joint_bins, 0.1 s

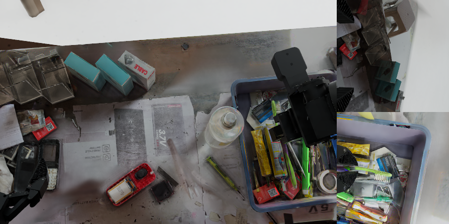R joints -81 -54 122 -113 -132 25 -51, 280 -209 62, 0 0 -100, 22 -98 0, 9. L joints 55 13 26 -135 15 22 -26, 272 327 151, 79 -23 -56, -27 -96 3, 105. Camera 170 44 916, 20 -2 -98, -8 -100 0

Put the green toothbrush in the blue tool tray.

129 129 128 130 129 127 129 0 128 128 128 128 128 128 128 255
